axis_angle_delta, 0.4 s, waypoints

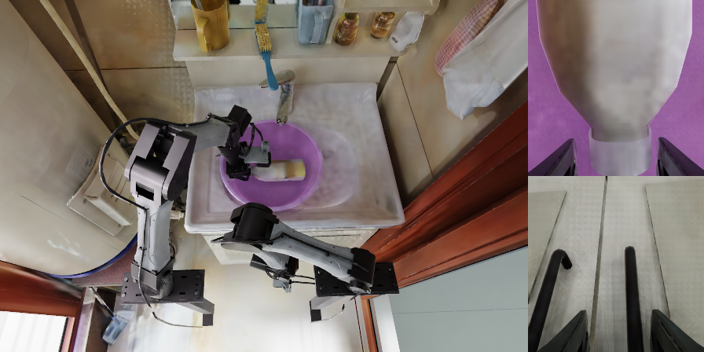R 137 -81 -259, 46 -6 -88, 8 100 -2, 40. L 347 36 -29, 1 -23 -97, -100 -2 0, 50. Camera -124 -14 847, 46 -1 -89, -4 -100 -1

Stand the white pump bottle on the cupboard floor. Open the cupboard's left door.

right position: 0.2 0.8 -0.3; rotation: 0.94 -0.03 0.35 0.9; gripper: 3.9
left position: -0.1 0.0 -0.3; rotation: 0.05 0.50 0.87 1.0; gripper: 4.9
